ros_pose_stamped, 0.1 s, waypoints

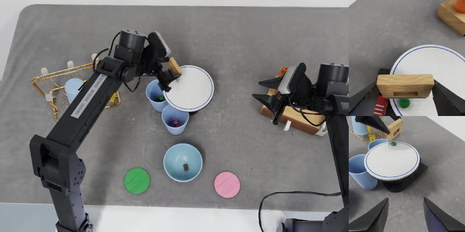R 375 -202 229, 42 76 -50, 87 -49 -1, 39. L 465 37 193, 37 -66 -65, -87 -50 1, 58. Camera -2 2 976, 37 3 -93, 2 -100 -2
right_pose: {position: {x: 0.3746, y: -0.2024, z: 0.2287}, orientation: {x: -0.748, y: -0.437, z: -0.430, w: 0.254}}
right_gripper: {position: 0.0389}
left_pose: {position: {x: 0.4647, y: 0.0367, z: 0.1927}, orientation: {x: 0.787, y: -0.454, z: 0.360, w: 0.213}}
left_gripper: {position: 0.0577}

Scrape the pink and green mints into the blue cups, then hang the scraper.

right_pose: {position: {x: 0.3752, y: -0.2027, z: 0.2290}, orientation: {x: -0.748, y: -0.440, z: -0.430, w: 0.251}}
right_gripper: {position: 0.0401}
left_pose: {position: {x: 0.4684, y: 0.0356, z: 0.1976}, orientation: {x: 0.794, y: -0.436, z: 0.369, w: 0.206}}
left_gripper: {position: 0.0163}
